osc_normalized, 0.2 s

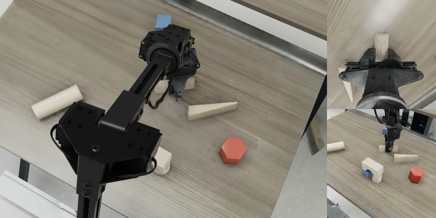R 368 60 16, 1 0 -100, 78 62 1, 22. Camera 52 -99 761, 32 19 -93, 50 -87 0

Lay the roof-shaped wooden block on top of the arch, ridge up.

[0.001, 0.001, 0.015, 0.000, 0.000, 0.000, 0.42]
